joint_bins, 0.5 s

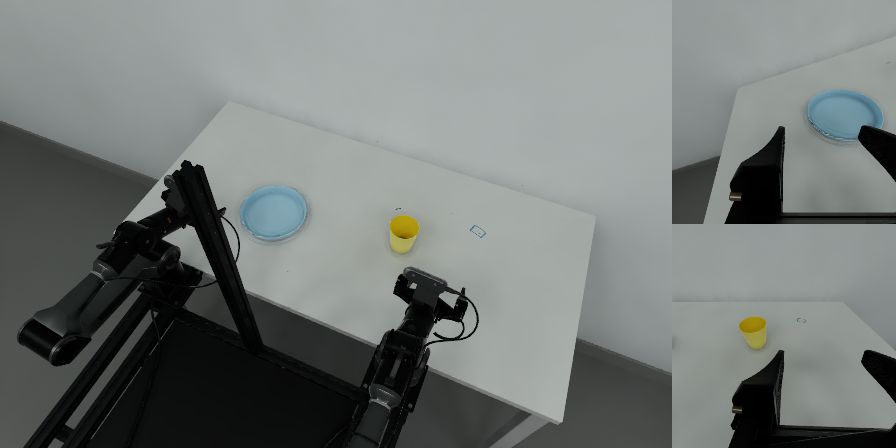R joints -1 7 -2 -10 23 4, 176 -319 154, 92 -10 -38, -9 -99 6, 100. L joints -4 7 -1 -8 24 20, 174 279 140, 90 -9 -43, -20 -96 -21, 93. Camera -368 -322 1069, 53 24 -81, 41 -91 0

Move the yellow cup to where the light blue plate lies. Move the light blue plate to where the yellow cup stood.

145 181 116 131 104 129 255 105 174 111 143 133 165 199
